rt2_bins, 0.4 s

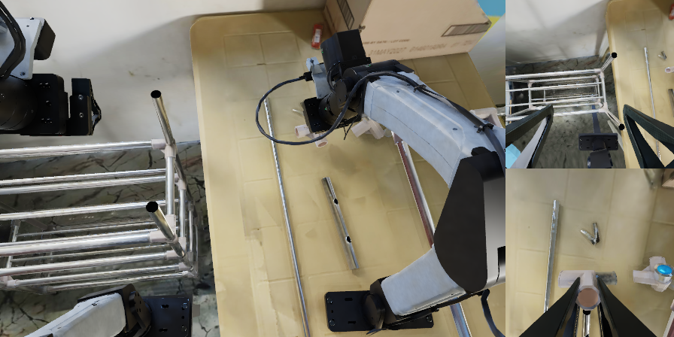R 380 -143 90, 33 9 -94, 25 -97 0, 24. L 268 272 309, 44 0 -90, -1 -100 -1, 98. Camera 22 23 686, 38 -3 -92, -4 -100 2

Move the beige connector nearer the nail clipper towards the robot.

0 128 129 128 128 128 128 205 128 128 128 128 128 128 0
